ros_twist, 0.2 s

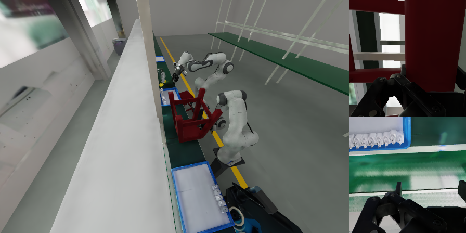R 346 -441 388, 47 2 -88, 1 100 3, 88. L 166 33 45, 100 -4 6, 6 0 -100, 72. Camera 562 686 1021, -14 -67 -73, -98 21 0

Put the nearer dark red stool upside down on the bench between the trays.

right_twist: {linear: {x: 0.000, y: 0.000, z: 0.000}, angular: {x: 0.00, y: 0.00, z: 0.00}}
right_gripper: {position: 0.088}
left_twist: {linear: {x: 0.002, y: 0.001, z: -0.005}, angular: {x: 0.01, y: 0.01, z: -0.03}}
left_gripper: {position: 0.088}
